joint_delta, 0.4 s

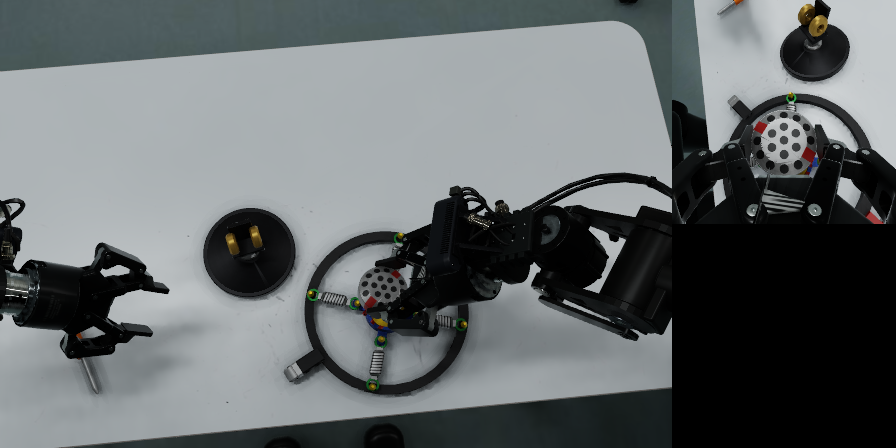R joints 72 -34 -14 86 -100 12 25, 341 -65 114, 8 69 -72, 93 -32 -19, 63. L joints -73 42 27 -56 -40 -57 44, 350 221 121, -8 -70 -71, 78 -49 39, 56. Camera 159 14 1044, 28 -4 -96, -13 -99 0

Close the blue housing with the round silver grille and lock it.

R478517454519377443429460 L432476587500655509437490
